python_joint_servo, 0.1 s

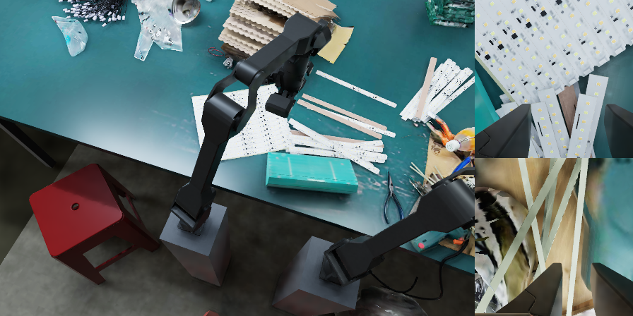R joints -46 114 92 -69 3 86, 253 -463 84, -5 -1 -100, -74 67 3, 13. L joints -21 118 109 -84 0 -104, 360 50 134, -5 1 -100, 99 -13 -5, 34. Camera -201 -2 888, 43 15 -89, 33 -94 0
right.servo_j([-0.804, 1.997, 1.606, -1.208, 0.045, 1.503])
right.gripper.move(0.013)
left.servo_j([-0.361, 2.068, 1.911, -1.461, 0.008, -1.809])
left.gripper.move(0.034)

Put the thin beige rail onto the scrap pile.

right.servo_j([-0.787, 1.969, 1.729, -1.359, 0.044, 1.520])
right.gripper.move(0.040)
left.gripper.move(0.035)
